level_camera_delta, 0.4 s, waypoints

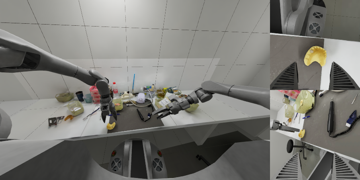R 168 451 428, -81 59 0, 57 78 25, 80. L -204 523 446, 0 100 0, -97 0 -23, 85. Base. Camera 591, 0 47 89, 100 -1 0

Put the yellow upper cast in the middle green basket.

R500500500500500500502 L496544496499506500502 B500500500
